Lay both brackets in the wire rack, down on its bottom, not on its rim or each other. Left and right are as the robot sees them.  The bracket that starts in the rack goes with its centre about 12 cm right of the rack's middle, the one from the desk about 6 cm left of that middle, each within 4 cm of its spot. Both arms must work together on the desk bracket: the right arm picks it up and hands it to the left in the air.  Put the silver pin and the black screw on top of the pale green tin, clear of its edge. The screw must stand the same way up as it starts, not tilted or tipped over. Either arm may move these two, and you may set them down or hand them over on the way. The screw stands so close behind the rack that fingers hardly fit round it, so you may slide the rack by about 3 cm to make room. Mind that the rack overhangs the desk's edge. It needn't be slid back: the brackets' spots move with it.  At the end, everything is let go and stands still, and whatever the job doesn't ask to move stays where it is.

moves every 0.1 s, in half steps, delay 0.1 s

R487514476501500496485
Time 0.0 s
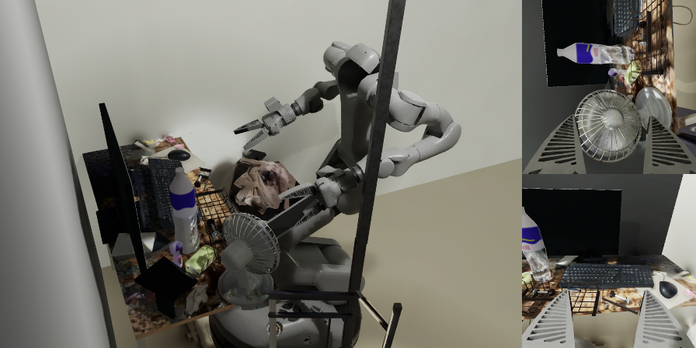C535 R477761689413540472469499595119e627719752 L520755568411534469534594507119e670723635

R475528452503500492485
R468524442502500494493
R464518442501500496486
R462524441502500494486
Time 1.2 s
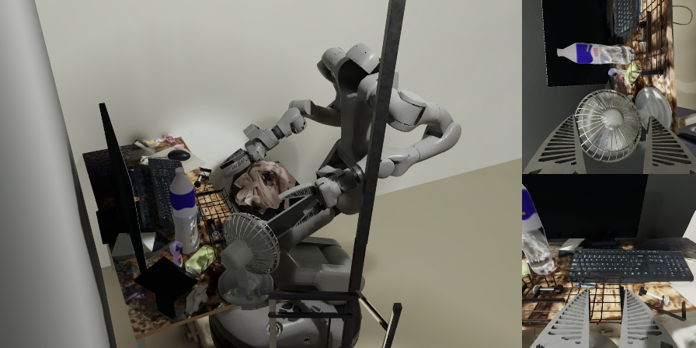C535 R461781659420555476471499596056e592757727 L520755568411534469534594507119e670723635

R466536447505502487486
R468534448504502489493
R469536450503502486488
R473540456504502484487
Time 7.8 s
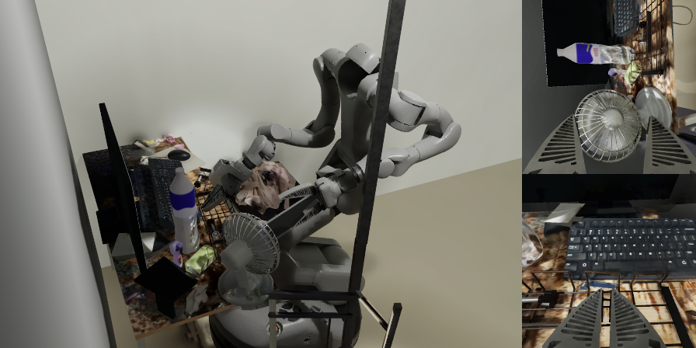C535 R443809638432572483474498596012e568761697 L520755568411534469534594507119e670723635

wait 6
R505482498500496500500
R508462496500490500500
R513452488496478505500
R518452481493466508500
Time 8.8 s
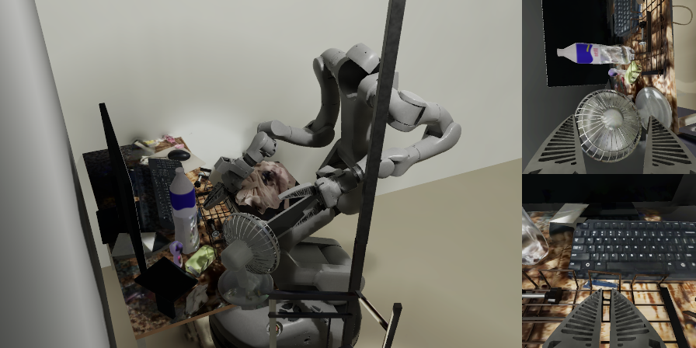C535 R445805637434572479468499595012e567761699 L520755568411534469534594507119e670723635

R524460486495462509500
R526464488497462508500
R527462474496460505500e440492600
R526456465497460503500e423484589
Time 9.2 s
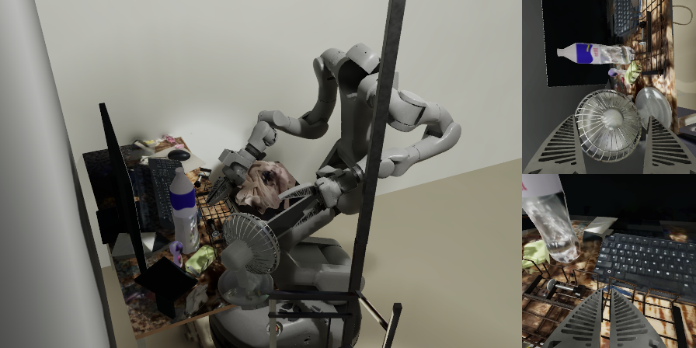C535 R451798632439568458444502583012e561763713 L520755568411534469534594507119e670723635

R506452453501472498500
R499458440503482492500
R502460426502486488500
R500468449500492494500
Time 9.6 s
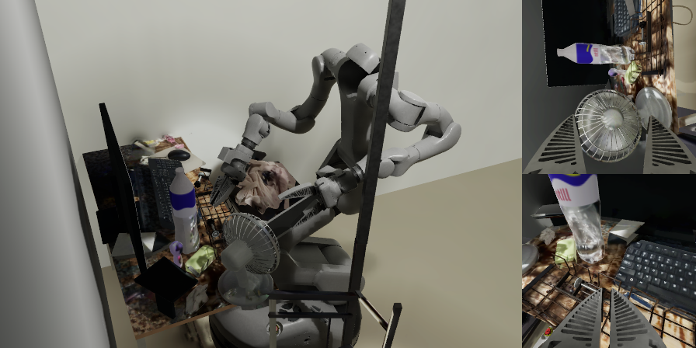C535 R455792622452570448430505571012e547760717 L520755568411534469534594507119e670723635

R483470460504496495500
R499474440505494487500e413464464
R486466433505496487500
R478466456502500494500
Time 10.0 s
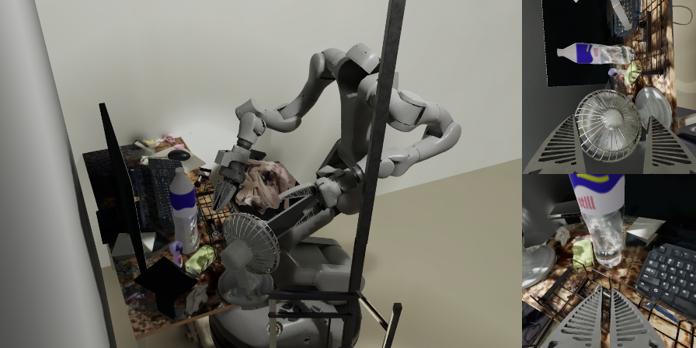C535 R457789611461576448427510568012e532755710 L520755568411534469534594507119e670723635

R488472446502498494500e448468462
R497482433505500491500e445460452
R483472425505504491500
R486472446
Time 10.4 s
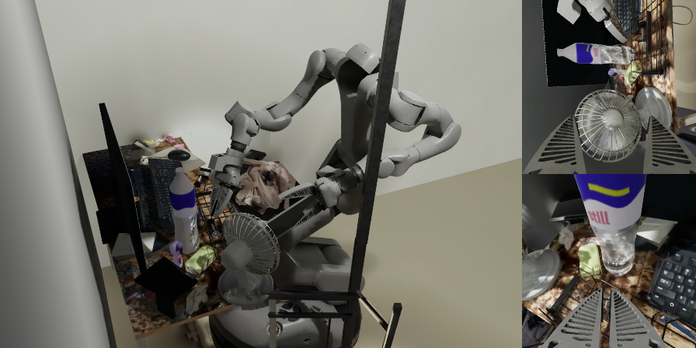C535 R458788599468581450427513568012e521748702 L520755568411534469534594507119e670723635

R462476458504510501500
R478492439506512500500
R456480433506518502500
R457468454501514504500
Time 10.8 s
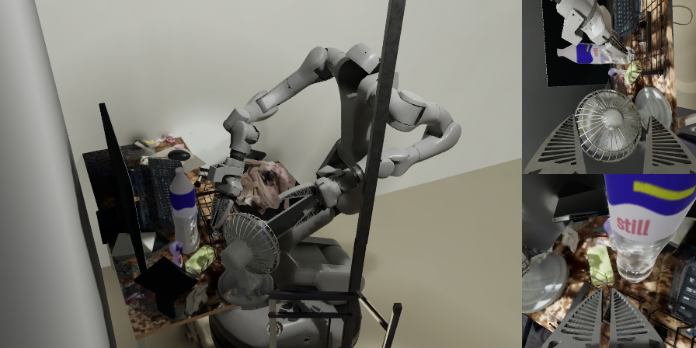C535 R458790588468584456431511572012e508736701 L520755568411534469534594507119e670723635

R464474446502516505500
R481500436507518505500e459416438
R461484420505522508500
R470472436502514507500
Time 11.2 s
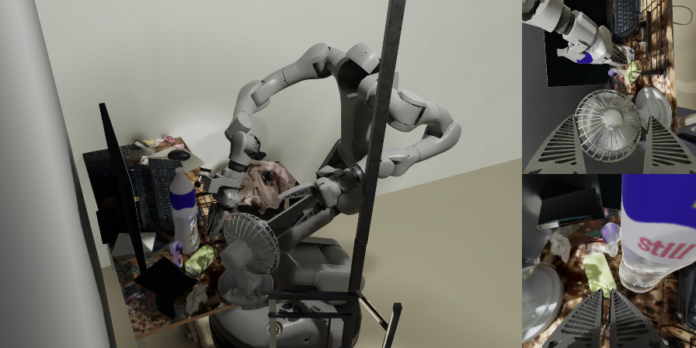C535 R453792579462586465440506580012e500723692 L520755568411534469534594507119e670723635

R486498446502510505500e508462433
R484520451503510503500e519472430
R481514446501510503500
R492504463501506503500
